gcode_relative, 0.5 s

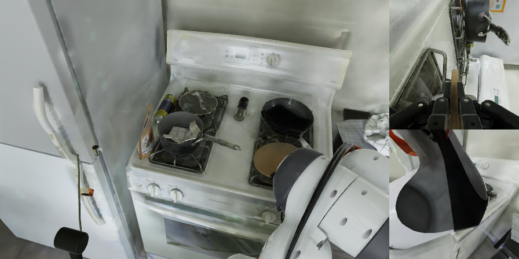R 437 -21 68, 57 79 -23, 13 18 97, 11. Camera -232 122 970, 67 14 -73, 20 -98 0

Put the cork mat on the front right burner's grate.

G91 G1 X-0.5 Y-0.3 Z0.0 A0.1 B-0.1 C0.0 S0.2
